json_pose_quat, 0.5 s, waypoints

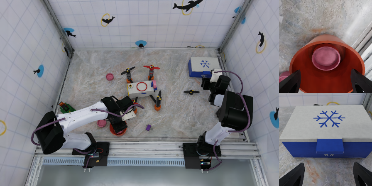R 421 -396 94, 90 -2 -43, -3 -100 -1, 61. L 116 150 78, 1 -1 -100, -86 -51 0, 63. Camera -172 14 950, 49 2 -87, 1 -100 -2
{"right": {"position": [0.421, -0.396, 0.094], "rotation": [0.005, 0.844, -0.014, 0.536], "gripper": 0.061}, "left": {"position": [0.116, 0.150, 0.078], "rotation": [0.002, 0.868, -0.496, 0.007], "gripper": 0.063}}

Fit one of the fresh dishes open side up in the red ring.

{"right": {"position": [0.422, -0.396, 0.093], "rotation": [0.009, 0.846, -0.016, 0.533], "gripper": 0.062}, "left": {"position": [0.178, 0.177, 0.126], "rotation": [0.002, 0.888, -0.459, 0.019]}}
